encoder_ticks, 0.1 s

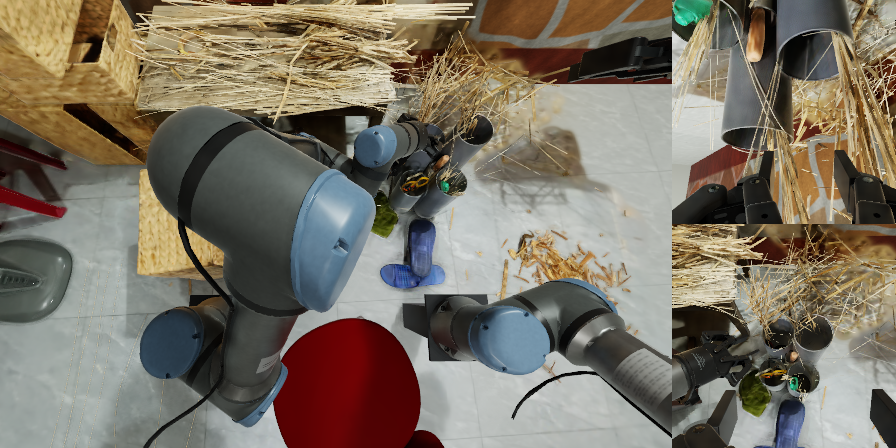R joints -72 -53 -111 -76 82 15, 375 -358 859, 51 2 -86, 2 -100 -2, 88. L joints -122 -128 -112 19 74 -168, 506 -249 504, 49 -61 -62, 79 62 1, 42. Camera 82 14 1183, 24 -1 -97, 0 -100 1
1232,1444,782,1186,2985,2214,88,659,593,777,2266,2895,137,42

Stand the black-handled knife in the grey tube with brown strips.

1232,1444,782,1186,2985,2214,88,658,612,759,2265,2896,136,42
